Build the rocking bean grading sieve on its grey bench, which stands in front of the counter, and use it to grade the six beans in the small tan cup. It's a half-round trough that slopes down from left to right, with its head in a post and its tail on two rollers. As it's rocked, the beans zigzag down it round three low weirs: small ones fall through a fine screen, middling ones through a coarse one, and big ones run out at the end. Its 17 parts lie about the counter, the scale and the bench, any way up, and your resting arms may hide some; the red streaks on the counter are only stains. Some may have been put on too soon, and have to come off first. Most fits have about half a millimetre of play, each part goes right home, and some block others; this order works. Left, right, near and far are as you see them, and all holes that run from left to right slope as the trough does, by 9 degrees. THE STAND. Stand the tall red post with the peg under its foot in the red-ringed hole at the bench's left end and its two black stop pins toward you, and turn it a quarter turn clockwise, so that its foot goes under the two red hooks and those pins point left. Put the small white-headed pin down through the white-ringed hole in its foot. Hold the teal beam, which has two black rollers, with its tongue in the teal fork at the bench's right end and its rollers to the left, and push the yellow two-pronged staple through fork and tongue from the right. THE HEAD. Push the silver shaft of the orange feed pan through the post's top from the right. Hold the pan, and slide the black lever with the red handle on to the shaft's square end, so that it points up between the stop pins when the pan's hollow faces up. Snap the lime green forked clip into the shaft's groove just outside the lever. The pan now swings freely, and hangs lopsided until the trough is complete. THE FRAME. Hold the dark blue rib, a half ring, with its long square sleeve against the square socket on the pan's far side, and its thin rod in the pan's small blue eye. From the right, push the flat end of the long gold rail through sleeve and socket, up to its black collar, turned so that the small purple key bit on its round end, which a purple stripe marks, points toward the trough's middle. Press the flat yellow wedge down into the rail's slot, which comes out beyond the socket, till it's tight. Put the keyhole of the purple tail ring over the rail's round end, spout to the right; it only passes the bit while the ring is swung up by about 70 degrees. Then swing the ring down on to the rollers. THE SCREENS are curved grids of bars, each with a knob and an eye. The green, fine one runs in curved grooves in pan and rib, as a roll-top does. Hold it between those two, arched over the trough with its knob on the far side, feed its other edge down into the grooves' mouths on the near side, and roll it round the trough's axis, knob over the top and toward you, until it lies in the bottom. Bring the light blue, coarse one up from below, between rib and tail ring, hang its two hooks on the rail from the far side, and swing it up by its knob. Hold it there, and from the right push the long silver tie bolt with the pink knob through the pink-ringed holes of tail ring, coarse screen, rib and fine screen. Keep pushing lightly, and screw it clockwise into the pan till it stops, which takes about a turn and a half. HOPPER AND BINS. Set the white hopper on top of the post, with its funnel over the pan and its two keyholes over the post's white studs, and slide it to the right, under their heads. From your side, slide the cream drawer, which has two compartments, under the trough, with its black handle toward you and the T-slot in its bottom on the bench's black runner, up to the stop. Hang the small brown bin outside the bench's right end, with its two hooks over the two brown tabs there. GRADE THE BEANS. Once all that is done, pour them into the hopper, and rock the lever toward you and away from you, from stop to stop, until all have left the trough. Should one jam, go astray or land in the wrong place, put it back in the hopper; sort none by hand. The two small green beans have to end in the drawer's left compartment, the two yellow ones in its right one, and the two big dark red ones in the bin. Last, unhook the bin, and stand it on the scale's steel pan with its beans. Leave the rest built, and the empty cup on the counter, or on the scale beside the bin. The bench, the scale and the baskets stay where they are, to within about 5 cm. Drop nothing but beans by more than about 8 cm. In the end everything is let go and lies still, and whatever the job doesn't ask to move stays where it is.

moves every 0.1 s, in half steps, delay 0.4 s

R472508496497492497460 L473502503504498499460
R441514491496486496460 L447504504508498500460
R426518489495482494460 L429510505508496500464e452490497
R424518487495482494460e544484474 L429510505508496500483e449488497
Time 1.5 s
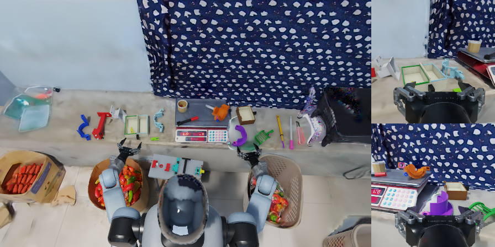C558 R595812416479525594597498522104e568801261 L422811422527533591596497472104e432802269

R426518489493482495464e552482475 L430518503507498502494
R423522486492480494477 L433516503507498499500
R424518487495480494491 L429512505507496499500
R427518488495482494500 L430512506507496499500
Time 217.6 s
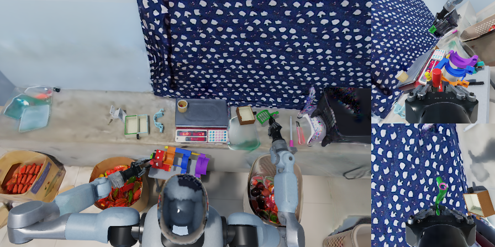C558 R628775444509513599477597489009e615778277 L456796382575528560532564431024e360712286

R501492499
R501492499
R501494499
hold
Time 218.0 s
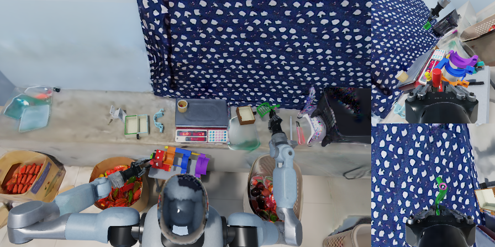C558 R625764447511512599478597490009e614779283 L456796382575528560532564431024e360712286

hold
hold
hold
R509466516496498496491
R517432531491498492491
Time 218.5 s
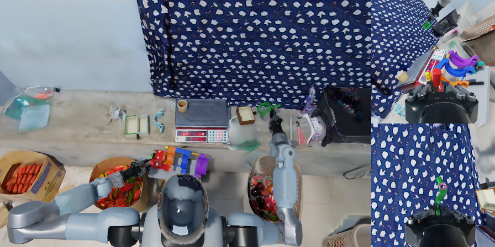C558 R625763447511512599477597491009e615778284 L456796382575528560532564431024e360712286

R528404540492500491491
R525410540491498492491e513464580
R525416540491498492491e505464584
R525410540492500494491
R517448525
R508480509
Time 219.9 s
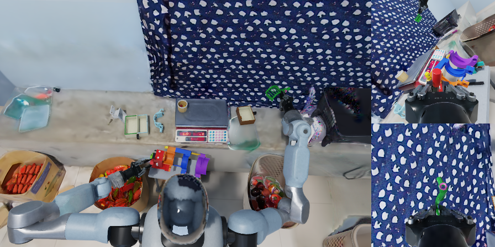C558 R632738458511523597486597479009e621764305 L456796382575528560532564431024e360712286

R502530490489506499491
R503560479475512499491
R495548483479508497491
R497542484482508498491
R503556479476512497491
R497544484479508497491
R497544484479508497491e496496517
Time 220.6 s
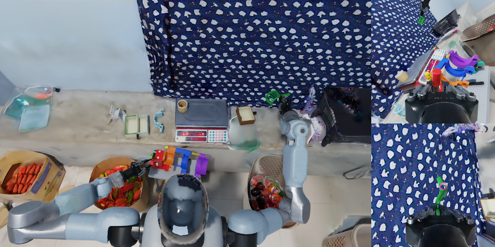C558 R633746455516533593485594469009e621763305 L456796382575528560532564431024e360712286

R503556479475514496491e495496521
R495548486480510499491
R495548486480508499491
R504558480475512499491
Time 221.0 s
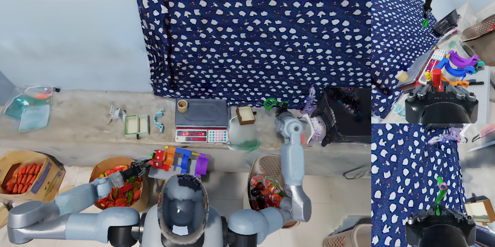C558 R635758451525549584484587454009e622761306 L456796382575528560532564431024e360712286

R499548484479510497491
R501548486479510497491
R501560480475512499491e503476524
R498550486479510500491e506474516
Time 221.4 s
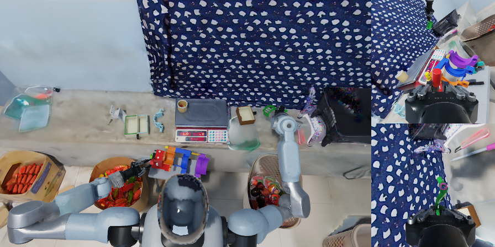C558 R635769447531560574481580443009e622760309 L456796382575528560532564431024e360712286

R504550483477510499491
R507558478473512497491
R501552483479510497491
R499550484480510499491
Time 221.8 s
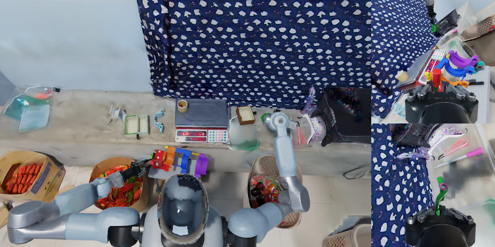C558 R635781442537571560476569432009e621757314 L456796382575528560532564431024e360712286

R503560479475514499491e501462531
R501552483477510499491e509454525
R512548481478510496491
R511554479476514497491
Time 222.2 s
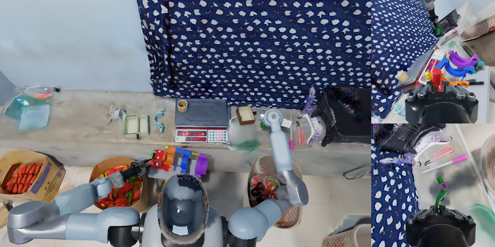C558 R636791438542579544472558424009e620754319 L456796382575528560532564431024e360712286

R508552479478510496491
R509540486483508496491
R505538490489506499491
R502534493492504500491
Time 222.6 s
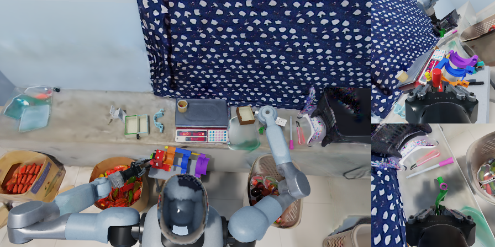C558 R636803433546585527466545418009e620746325 L456796382575528560532564431024e360712286

R502524493494504500491
R500522494
R500520497
R499520499e501490504
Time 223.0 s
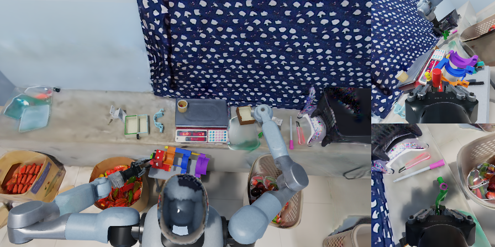C558 R637811431548586516462536415009e618742330 L456796382575528560532564431024e360712286

R499520499e501488504
R506512497
R503514497
R501514499
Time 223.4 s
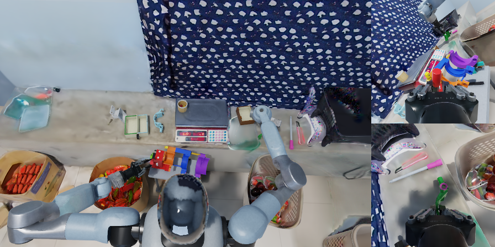C558 R636816430548587513461535415009e617742331 L456796382575528560532564431024e360712286

R500512497
R499506499
R499504499e498494504
hold
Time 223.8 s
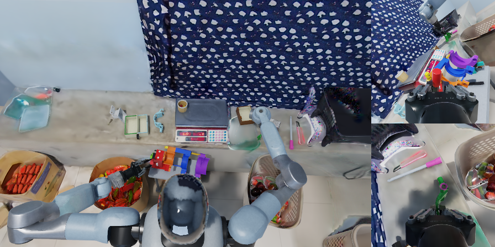C558 R637818430549586513461535415009e617741331 L456796382575528560532564431024e360712286

hold
hold
hold
hold
